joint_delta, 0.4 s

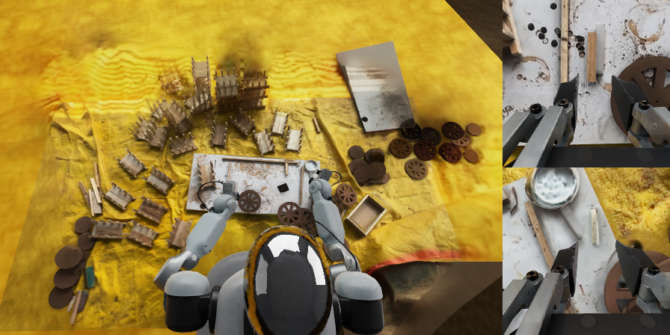R joints -47 78 19 71 53 -39 43, 548 -298 401, 44 -19 -88, -46 -89 -4, 36. L joints 50 -69 4 -79 -51 41 -31, 486 159 382, 46 -4 -89, -8 -100 0, 31. Camera 52 57 1806, 38 0 -93, 1 -100 0

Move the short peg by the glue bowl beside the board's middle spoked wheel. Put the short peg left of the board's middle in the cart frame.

R582513474383536527531493 L476507530518462490483498
